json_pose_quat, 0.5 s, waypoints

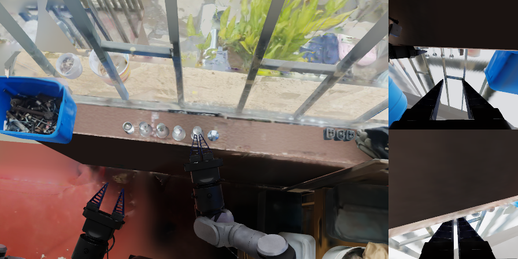R 491 -8 31, 91 37 18, -38 92 0, 9. L 273 197 39, 99 -13 10, 13 99 0, 49. Camera 240 -55 1071, 25 6 -97, 22 -97 0
{"right": {"position": [0.491, -0.008, 0.031], "rotation": [0.752, -0.123, 0.630, 0.150], "gripper": 0.009}, "left": {"position": [0.273, 0.197, 0.039], "rotation": [0.740, 0.047, 0.670, -0.049], "gripper": 0.049}}

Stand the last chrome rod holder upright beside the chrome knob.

{"right": {"position": [0.490, -0.006, 0.020], "rotation": [0.751, -0.123, 0.631, 0.151], "gripper": 0.000}, "left": {"rotation": [0.739, 0.046, 0.670, -0.049]}}
